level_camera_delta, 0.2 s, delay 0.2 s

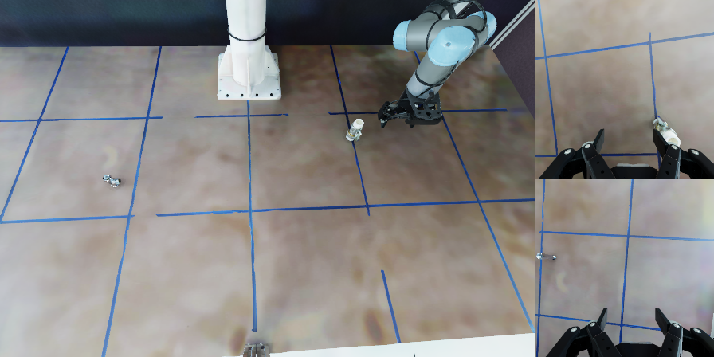R -854 608 410, 4 100 3, -99 5 -12, 88. L 451 663 502, 10 100 1, -99 9 5, 88. Camera 805, 3 91 42, 100 -4 0

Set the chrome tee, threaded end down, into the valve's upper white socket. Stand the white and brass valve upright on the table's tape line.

L395500551498497511500
